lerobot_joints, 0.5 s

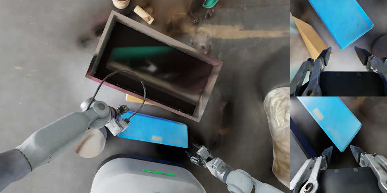R joints -32 21 -73 114 49 -20 10, 154 -173 105, 12 37 -92, 82 -56 -12, 55. L joints 14 -25 71 -99 10 -5 36, 256 222 109, -8 -36 -93, -83 54 -15, 67. Camera 390 285 1029, -2 -16 -99, 23 -96 15
{"right_j1.pos": -32.1, "right_j2.pos": 21.3, "right_j3.pos": -72.9, "right_j4.pos": 114.2, "right_j5.pos": 49.1, "right_j6.pos": -20.3, "right_j7.pos": 10.4, "right_grip.pos": 54, "left_j1.pos": 14.0, "left_j2.pos": -24.8, "left_j3.pos": 71.4, "left_j4.pos": -98.6, "left_j5.pos": 10.3, "left_j6.pos": -4.7, "left_j7.pos": 36.4, "left_grip.pos": 66}

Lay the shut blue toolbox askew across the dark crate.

{"right_j1.pos": -33.1, "right_j2.pos": 22.5, "right_j3.pos": -73.4, "right_j4.pos": 112.2, "right_j5.pos": 48.9, "right_j6.pos": -19.4, "right_j7.pos": 10.8, "right_grip.pos": 55, "left_j1.pos": 14.7, "left_j2.pos": -27.1, "left_j3.pos": 72.4, "left_j4.pos": -95.9, "left_j5.pos": 12.3, "left_j6.pos": -5.8, "left_j7.pos": 36.2, "left_grip.pos": 66}
